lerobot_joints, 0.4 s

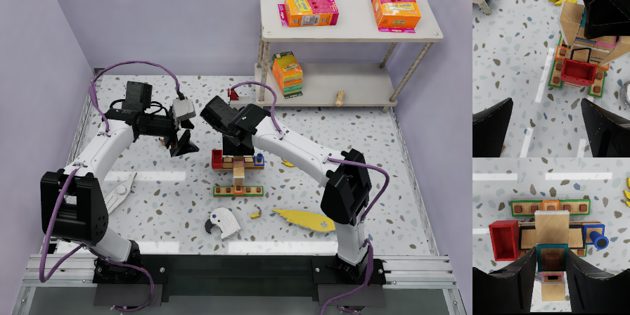R joints 52 113 107 -63 24 47, 308 5 158, 51 -1 -86, 0 -100 2, 31. L joints -8 89 68 -35 53 50, 338 136 178, 22 -84 -50, -97 -25 0, 80. Camera -170 15 961, 49 0 -87, 0 -100 1
{"right_j1.pos": 52.3, "right_j2.pos": 113.5, "right_j3.pos": 106.6, "right_j4.pos": -63.0, "right_j5.pos": 24.3, "right_j6.pos": 46.8, "right_grip.pos": 36, "left_j1.pos": -8.3, "left_j2.pos": 89.3, "left_j3.pos": 68.4, "left_j4.pos": -35.1, "left_j5.pos": 53.0, "left_j6.pos": 50.1, "left_grip.pos": 92}

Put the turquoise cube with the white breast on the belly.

{"right_j1.pos": 52.3, "right_j2.pos": 114.6, "right_j3.pos": 105.7, "right_j4.pos": -63.5, "right_j5.pos": 23.5, "right_j6.pos": 46.8, "right_grip.pos": 0, "left_j1.pos": -8.3, "left_j2.pos": 89.3, "left_j3.pos": 68.4, "left_j4.pos": -35.1, "left_j5.pos": 53.0, "left_j6.pos": 50.1, "left_grip.pos": 93}
